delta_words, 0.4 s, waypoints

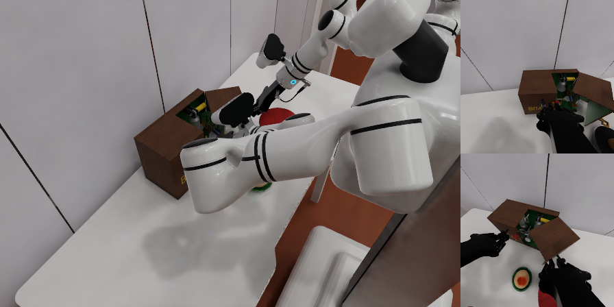R 68 680 753, -51 85 13, 24 0 97, 14. L -52 682 619, -56 65 51, 67 0 74, 14. Camera 849, 0 76 66, 100 0 0

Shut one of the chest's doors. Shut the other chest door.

R right 0 L right 9 down 5 tipaway 4 cw 6 tipleft 4 open 11
